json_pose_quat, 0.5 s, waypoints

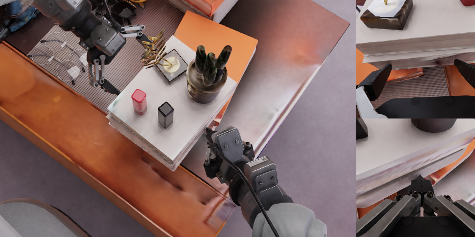R 404 -70 144, 33 71 -63, 91 -42 0, 0. L 401 98 146, 13 -69 -71, -99 -8 -9, 100. Camera 161 -208 1012, 24 22 -95, 66 -75 0
{"right": {"position": [0.404, -0.070, 0.144], "rotation": [0.233, -0.762, -0.483, -0.363], "gripper": 0.000}, "left": {"position": [0.401, 0.098, 0.146], "rotation": [0.225, 0.669, -0.638, 0.308], "gripper": 0.100}}

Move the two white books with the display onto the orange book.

{"right": {"position": [0.473, -0.020, 0.160], "rotation": [0.289, -0.703, -0.537, -0.366]}, "left": {"position": [0.459, 0.079, 0.161], "rotation": [0.227, 0.690, -0.593, 0.348]}}
